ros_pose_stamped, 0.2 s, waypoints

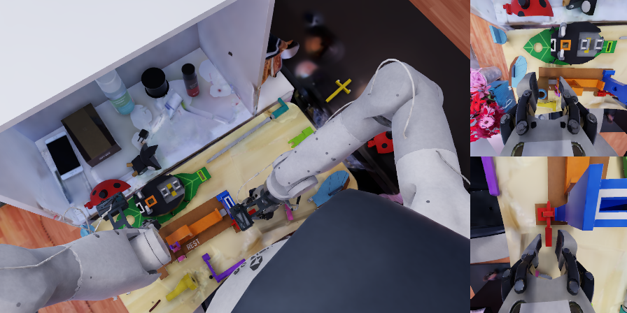R 254 -103 21, 2 48 -88, 100 -6 -1, 27. L 368 169 142, 42 -1 -91, 0 -100 1, 39. Camera 131 39 1150, 25 -17 -95, -57 -82 0
right_pose: {position: {x: 0.2542, y: -0.1031, z: 0.0213}, orientation: {x: -0.706, y: -0.663, z: -0.178, w: 0.171}}
right_gripper: {position: 0.0270}
left_pose: {position: {x: 0.3683, y: 0.1692, z: 0.1419}, orientation: {x: 0.977, y: -0.001, z: 0.214, w: 0.003}}
left_gripper: {position: 0.0388}

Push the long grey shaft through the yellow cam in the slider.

right_pose: {position: {x: 0.2555, y: -0.1209, z: 0.0482}, orientation: {x: -0.708, y: -0.664, z: -0.175, w: 0.168}}
right_gripper: {position: 0.0278}
left_pose: {position: {x: 0.3440, y: 0.1739, z: 0.1435}, orientation: {x: 0.970, y: -0.078, z: 0.228, w: 0.030}}
left_gripper: {position: 0.0398}
